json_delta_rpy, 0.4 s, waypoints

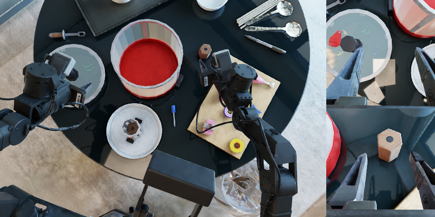R 577 -18 62, 68 53 -50, 62 -79 0, 53. L 352 298 202, 64 -6 -76, -9 -100 0, 64. Camera 239 19 960, 15 6 -99, 34 -94 0

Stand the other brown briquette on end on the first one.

{"right": {"position": {"x": 28.9, "y": 22.8, "z": -24.6}, "rotation": {"roll": -0.2, "pitch": -0.4, "yaw": 2.4}, "grip": 0.54}, "left": {"position": {"x": 0.1, "y": 0.2, "z": 0.0}, "rotation": {"roll": -0.1, "pitch": 0.0, "yaw": -0.1}, "grip": 0.65}}
